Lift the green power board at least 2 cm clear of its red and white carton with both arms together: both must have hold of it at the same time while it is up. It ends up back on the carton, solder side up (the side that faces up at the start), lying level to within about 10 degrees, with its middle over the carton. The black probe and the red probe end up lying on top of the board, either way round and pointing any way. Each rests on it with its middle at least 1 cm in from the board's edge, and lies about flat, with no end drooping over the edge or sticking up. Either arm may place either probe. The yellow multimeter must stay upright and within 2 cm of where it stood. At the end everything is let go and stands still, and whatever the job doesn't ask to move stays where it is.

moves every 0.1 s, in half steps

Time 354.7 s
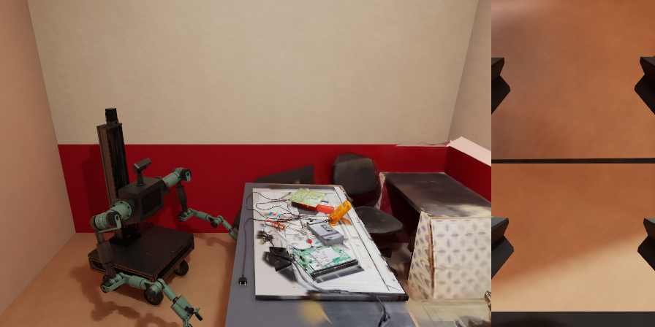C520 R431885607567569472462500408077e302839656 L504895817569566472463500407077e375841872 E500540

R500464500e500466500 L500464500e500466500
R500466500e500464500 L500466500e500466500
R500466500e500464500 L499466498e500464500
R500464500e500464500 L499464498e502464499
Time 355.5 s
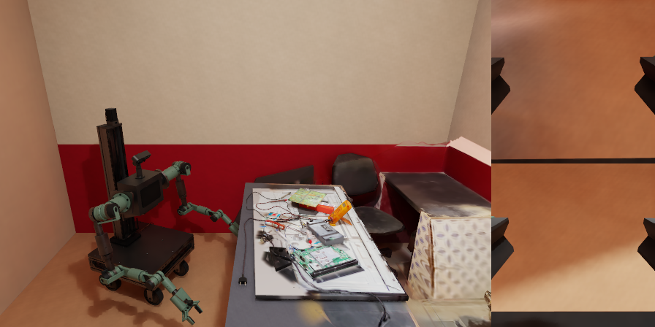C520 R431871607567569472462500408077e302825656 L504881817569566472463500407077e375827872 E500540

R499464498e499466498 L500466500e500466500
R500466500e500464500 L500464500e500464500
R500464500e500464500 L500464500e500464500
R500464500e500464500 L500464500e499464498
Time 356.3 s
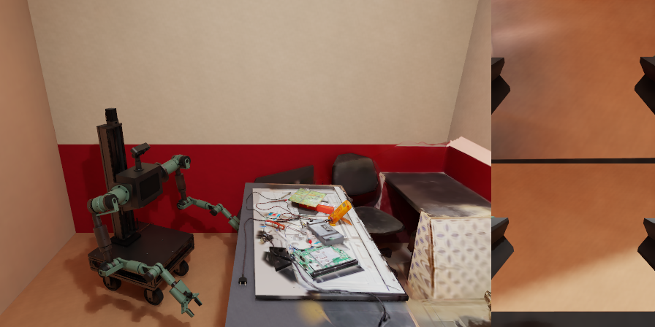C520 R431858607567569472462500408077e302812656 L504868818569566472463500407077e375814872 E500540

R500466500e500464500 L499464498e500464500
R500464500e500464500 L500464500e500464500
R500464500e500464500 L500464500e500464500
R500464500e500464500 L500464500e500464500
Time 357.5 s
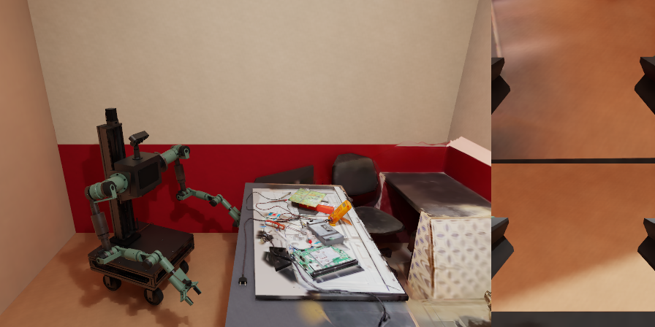C520 R431836607567569472462500408077e302790656 L504846817569566472463500407077e375792872 E500540

R500464500e500466500 L500464500e500466500
R500466500e500464500 L499466498e500464500
R500464500e500464500 L500466500e500464500
R500464500e500464500 L500464500e500464500
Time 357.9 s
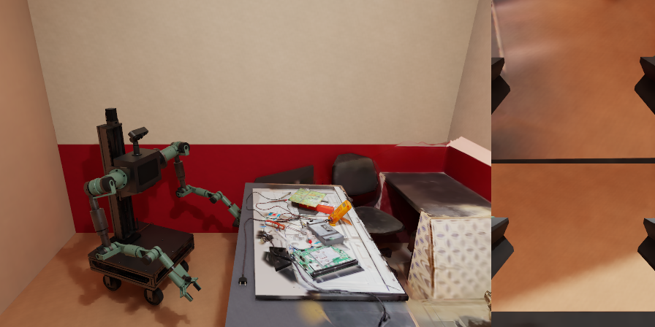C520 R431829607567569472462500408077e302783656 L504839817569566472463500407077e375785872 E500540

R500466500e500464500 L500464500e500464500
R500464500e500466500 L500464500e500466500
R500464500e500466500 L500464500e500466500
R500466500e500464500 L500466500e500464500
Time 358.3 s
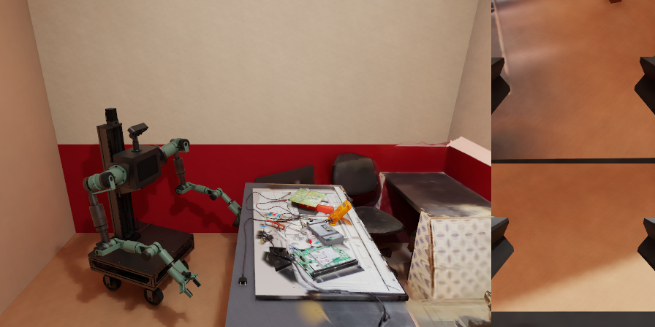C520 R431822607567569472462500408077e302776656 L504832817569566472463500407077e375778872 E500540

R500464500e500464500 L500464500e500464500
R500464500e500464500 L500464500e500464500
R500466500e500464500 L500466500e500464500
R500464500e500464500 L500464500e500464500
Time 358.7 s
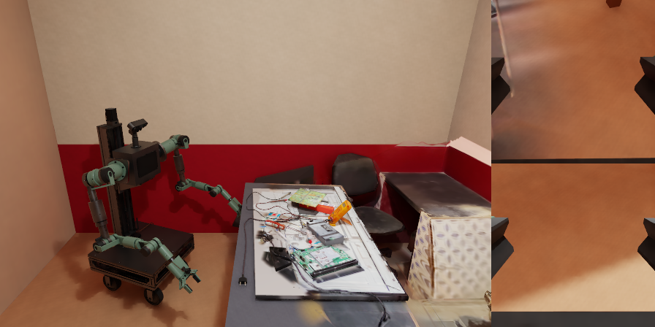C520 R431815607567569472462500408077e302769656 L504825817569566472463500407077e375771872 E500540

R500464500e500466500 L500464500e500466500
R500464500e500466500 L500464500e500466500
R500466500e500464500 L500464500e500464500
R500466500e498464501 L500464500e500464500
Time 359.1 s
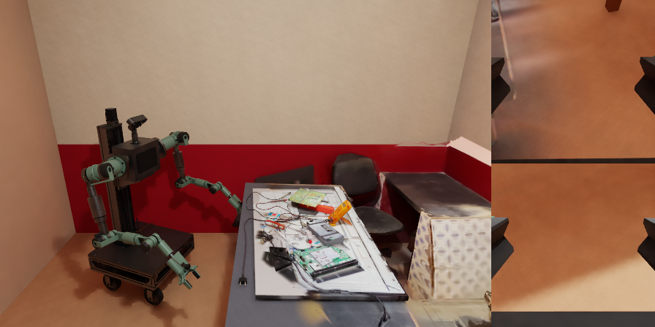C520 R431808607567569472462500408077e302763656 L504818817569566472463500407077e375765872 E500540

R500476500e500476500 L499476498e500476500
R500490500e500490500 L499492498e500490500
Re500496500 L500498500e499496498
Re498496501 Le499496498
Re498496501 Le500496500
Re498496501 Le500496500
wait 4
R500484500e500484500 L501486502e500484500
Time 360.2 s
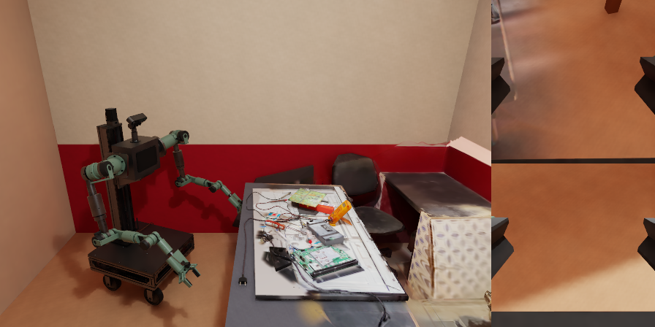C520 R431805607567569472462500408077e302760656 L504816817569566472463500407077e375762872 E500540

R500470500e500470500 L500472500e500470500
R500464500e500466500 L500464500e500464500
R500466500e500466500 L500464500e500466500
R500466500e500466500 L500464500e500464500
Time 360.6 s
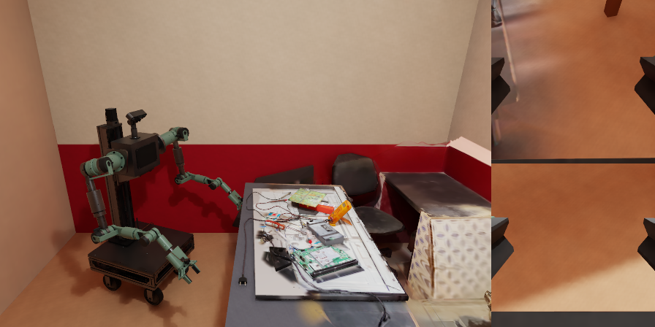C520 R431799607567569472462500408077e302753656 L504809817569566472463500407077e375755872 E500540

R500464500e500464500 L500464500e500464500
R500464500e500464500 L502464499e500464500
R498464501e498464501 L500464500e500464500
R500464500e500464500 L500464500e500464500
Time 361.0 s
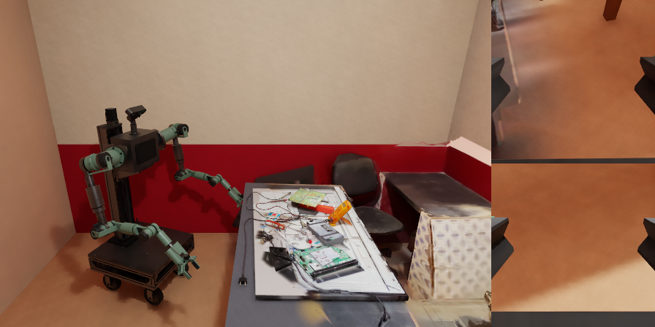C520 R431792607567569472462500408077e302746656 L504802817569566472463500407077e375748872 E500540

R500466500e500466500 L500466500e500466500
R500466500e500466500 L500466500e500466500
R500464500e500464500 L500464500e500464500
R500464500e500464500 L500464500e500464500
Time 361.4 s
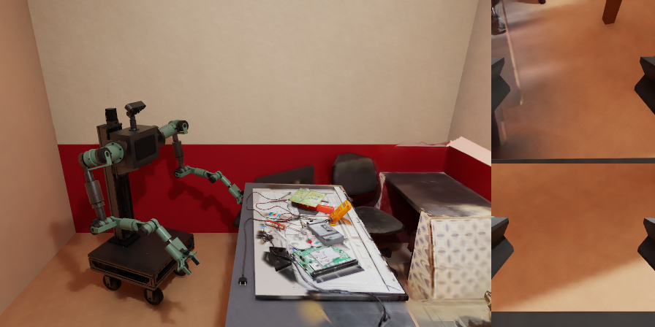C520 R431785607567569472462500408077e302739656 L504795817569566472463500407077e375741872 E500540

R500464500e500464500 L500464500e500464500
R500464500e500464500 L500464500e500464500
R500466500e500464500 L500464500e500464500
R501466502e500466500 L500466500e500464500
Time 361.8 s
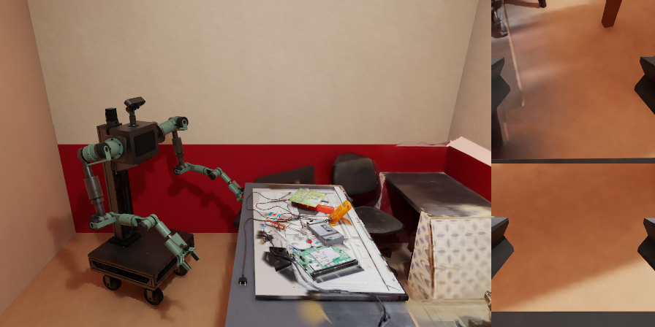C520 R431778607567569472462500408077e302732656 L504788817569566472463500407077e375734872 E500540

R500464500e500466500 L500466500e500464500
R500464500e500464500 L500464500e500464500
R500464500e500464500 L500464500e500464500
R500464500e500466500 L500464500e500466500
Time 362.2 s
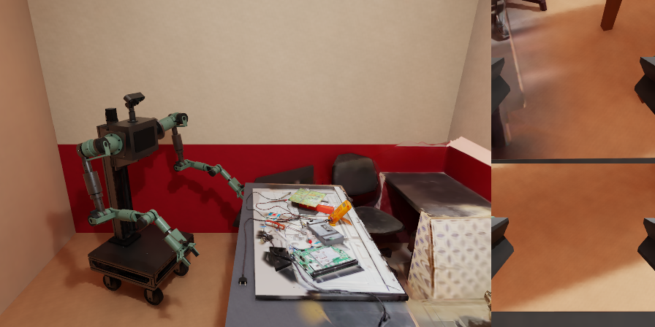C520 R431771607567569472462500408077e302725656 L504781817569566472463500407077e375727872 E500540

R500466500e500466500 L500464500e500466500
R500466500e500464500 L500464500e500464500
R500464500e500464500 L499464498e500464500
R500464500e500464500 L500466500e500464500
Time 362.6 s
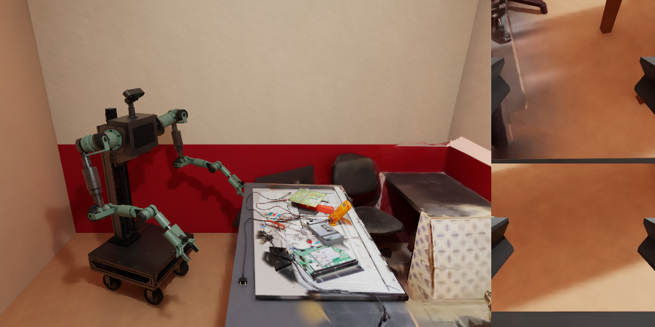C520 R431764607567569472462500408077e302718656 L504774817569566472463500407077e375720872 E500540

R500466500e500464500 L500466500e500464500
R499464498e500464500 L500464500e500464500
R500466500e500466500 L500466500e500466500
R500480500e500480500 L500480500e500480500
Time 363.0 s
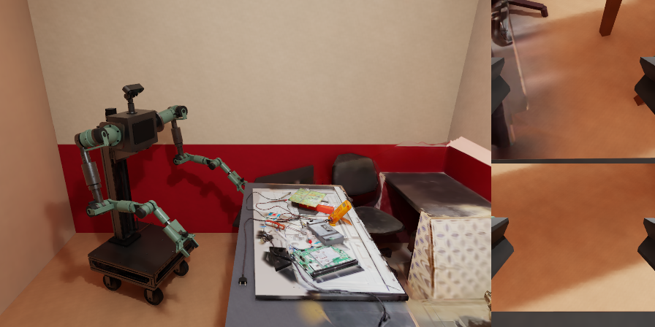C520 R431757607567569472462500408077e303712656 L504768817569566472463500407077e375714872 E500540

R500492500e500494500 L500494500e500494500
Re500500500 Le500500500
Re500500500 Le500500500
Re500500500 Le500500500
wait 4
R505474511508498499500 L499476498497502503500
R507450523514498498500 L500456496492502507500
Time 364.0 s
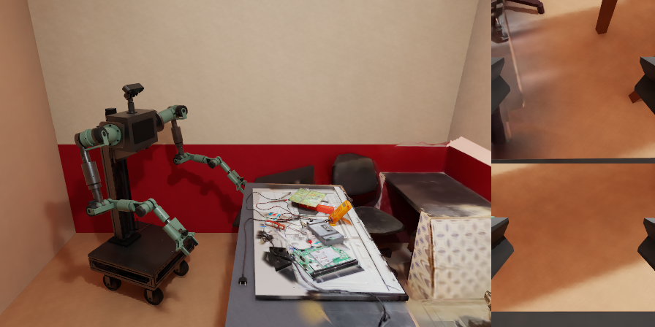C520 R431754609567570475463503407077e304711655 L503766817567568470463496407077e376713874 E500540

R511424532521498498500 L502436495489504511500
R514406540527496498500 L501422493488506513500
R517402541527496498500 L504416494486506514500
R517402541526496496500 L503416492486506514500
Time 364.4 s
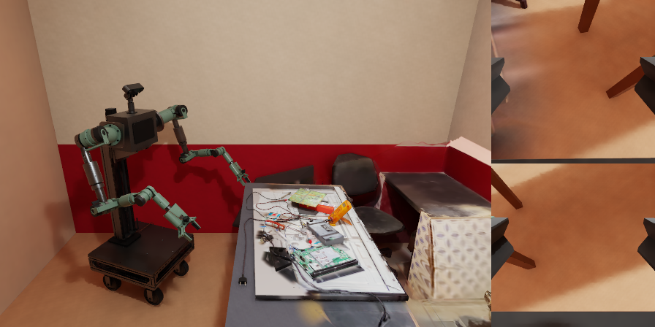C520 R434735617569572491465522409077e313708651 L503749815559571461460484410077e387710880 E500540

R516400543526496496500 L503414492488506513500
R515402541527496498500 L503414492488506513500
R520402548527496498500 L503414492486504512500
R521406552528496495500 L503414492486504512500
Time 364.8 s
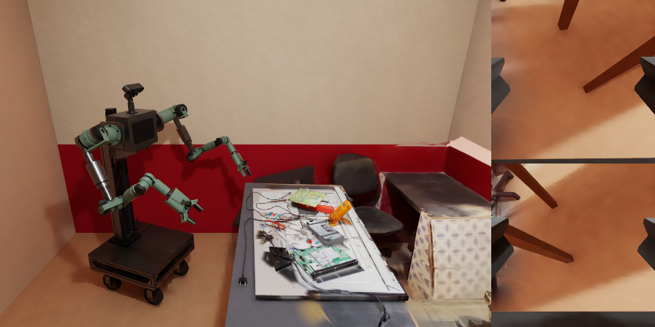C520 R438714627571570508468541415077e325703648 L503732814549572452459471414077e400706884 E500540

R523414562526494496500 L503416492486506514500e567466516
R524420570527496498500 L503414492486506514500e568464513
R528430579524496496494 L503412492488506513500
R530438585523496497494 L503414492487506512500
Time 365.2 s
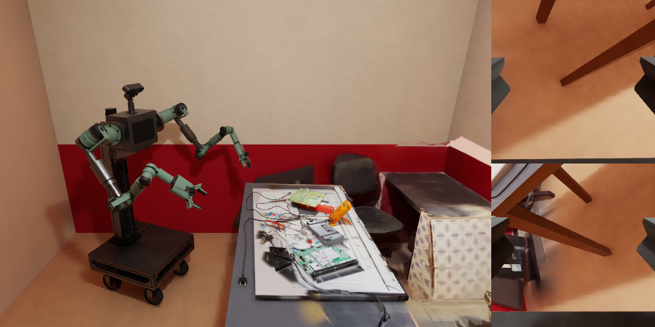C520 R443698642572566523471558424074e337698651 L504713812539572443459458419077e414699885 E500540

R522462560516498498492 L503440492490504508500
R514482533507498497500 L501468493493502505500
R508490525506498500500 L500476496495502504500
R509488527 L501476497495502504500
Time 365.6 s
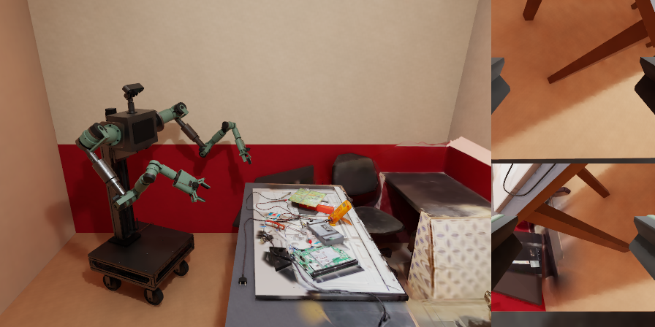C520 R446694651572563529473564428069e341696655 L504706810535571438459452422077e420695885 E500540

R509490527504500500500 L503478497495502504500
R508490525506500500500 L502478495496502506500
R508490525506498500500 L500476496496502506500
R507492523 L500480496
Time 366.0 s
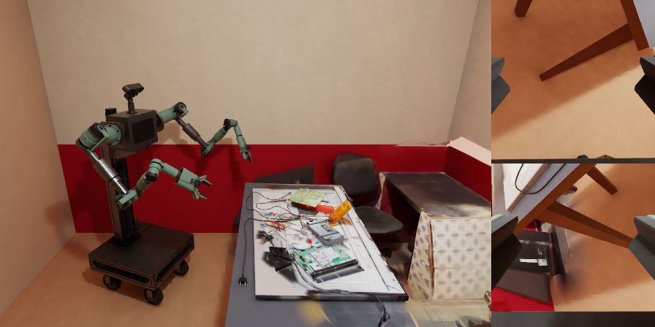C520 R448692656572562532474566430069e343695658 L504702810531570436460448424077e424693884 E500540

R509492522504500498500 L502484495497502503494
R510492524506500500500 L501484493493502505494
R509494527 L501482493493502505500
R509494527504500498500 L501482493496502506500
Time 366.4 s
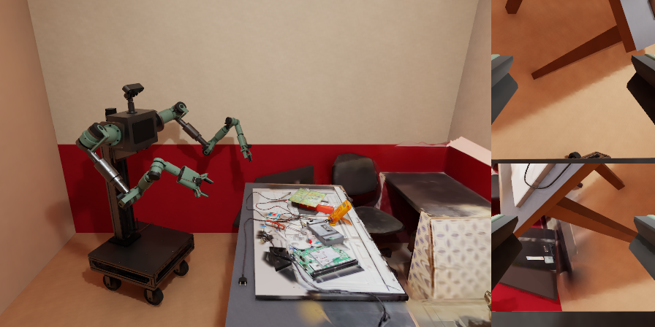C520 R450691662572561534474569432069e344695661 L504698808528569433461444427070e426691883 E500540

R509494527506498498500 L501482493495502504500
R509492527506498500500 L501482491495502504500
R509492527 L501484491496502506500
R507494523504500500500 L501484493
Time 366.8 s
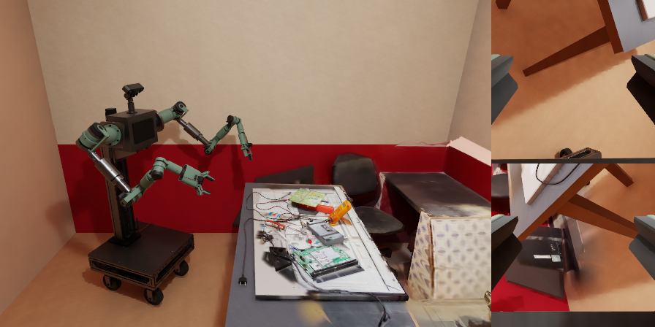C520 R451689667572559537475571435069e345695664 L504695806524567430462440429070e429689882 E500540

R507494523504500500493 L501486493495502504500
R508494525504500498493 L503488492493502505500
R509494527506500498495 L503488492495502504500
R509494527506498500500 L501488491496502506500
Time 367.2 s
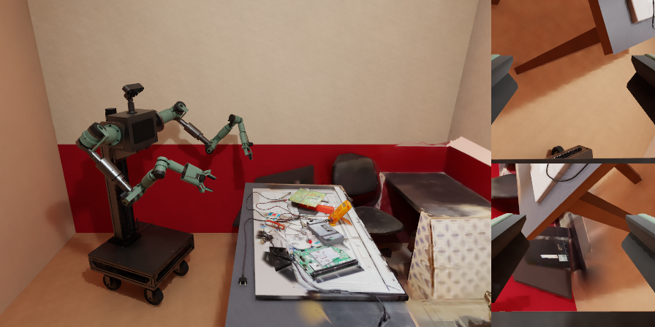C520 R453688672572557539476574437061e346694667 L505693805521565427464436432070e431687881 E500540

R508494525e503498497 L501486491496502506500
R510492524504500500500e501498497 L503486490495502504500
R510492524 L503486492495502504500
R507494523504500498500 L501488493495502504500
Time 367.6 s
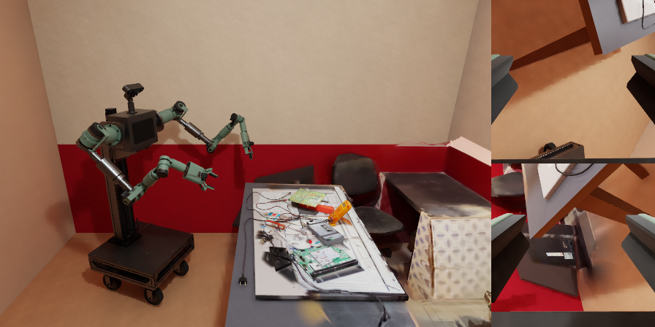C520 R455687678572556541476576439061e347694668 L505690803517564425465433435070e434686880 E500540

R507494523506498500500 L501490491495502504492
R510492524e502498499 L501490491495502504492
R509492527504500498500e498500496 L503488490496502506494
R509492527506500498500 L503490490496502506500
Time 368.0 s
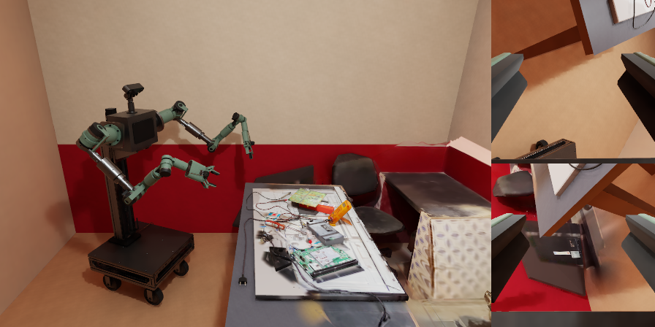C520 R457686683572554544477578442061e347694669 L506689801514562422467429438060e435684878 E500540

R509494527 L503488490495502504500
R509494527504498500500 L503490490495502504500
R509492527506498500500 L503490490495502504500
R509492522e499500492 L501490491495500504500
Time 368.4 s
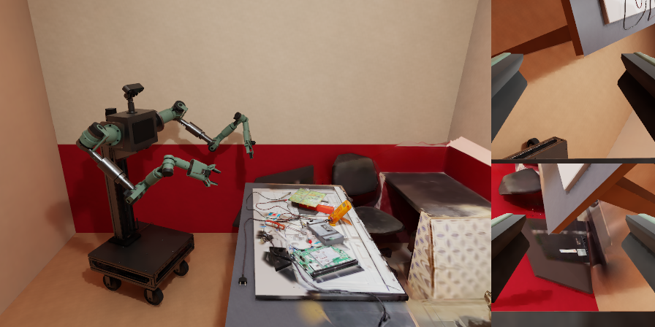C520 R459685689572552546477580445061e347694672 L506687799511559420469426441060e437683877 E500540

R507494523504500500494e497502488 L501490491495500504496
R507494523504500500494 L501490491496502506500
R509494527504500498495 L503490490496502506500
R509494527504498498500 L503488490495502504500
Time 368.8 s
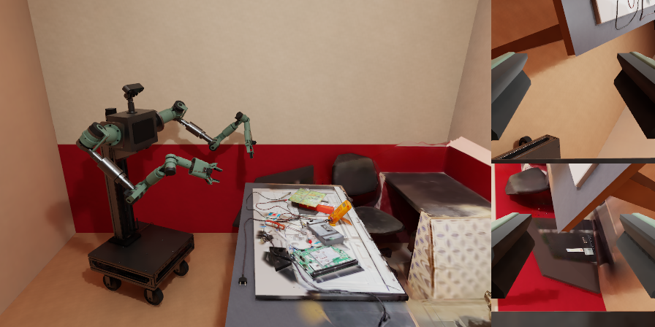C520 R461684694572550548478582447055e347694672 L506685797508557418471423443056e439681875 E500540

R509494527504498500500e501498493 L503488490493502505500
R511492526506500500500e500498489 L502490488493502505500
R509492522 L501490491495502504500
R506494521504500500500 L501490491497502503500
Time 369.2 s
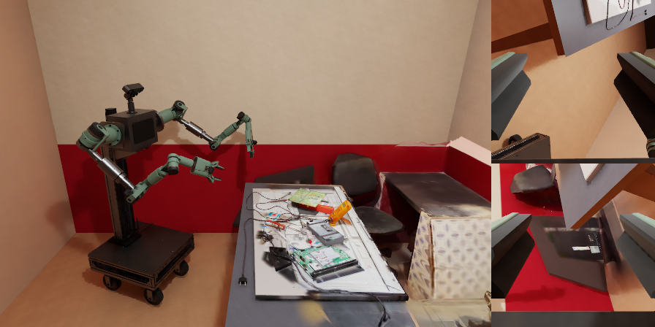C520 R463682699572548550478584450055e348694672 L507683795505554416474419447056e440680874 E500540

R506494521 L501492491497502503500
R506494519504500498500e501500491 L501492493495502504500
R507494517e500500485 L502492495
R506496515502498499500 L502492495497502503500
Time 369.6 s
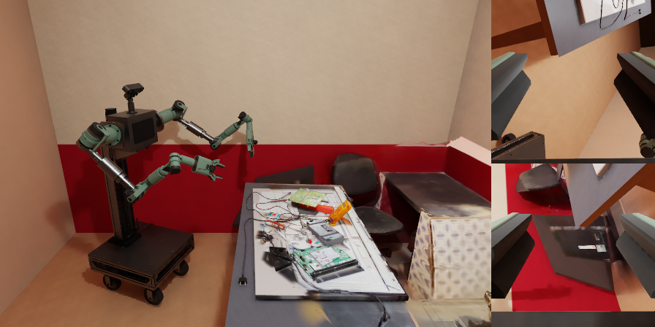C520 R464681703572547552479585452055e348693672 L507682793502552414475417449056e441679873 E500540

R503496514 L500494494
R505496513503500501500 L500494494497502503500
R505496511 L500494496
R503496512502500499500e499500483 L501494497
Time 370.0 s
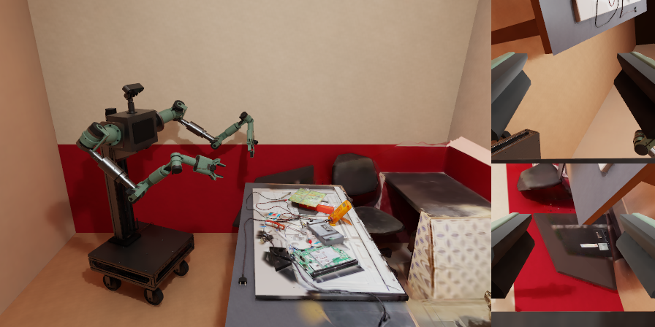C520 R465681706571546553479586454055e348693672 L507681792500550414476416451056e442678872 E500540

R504496509e497502477 L501496497498500501500
R502498506502500499500 L500496496
R503498507 L500496496499500503500
R503498507 L501496497
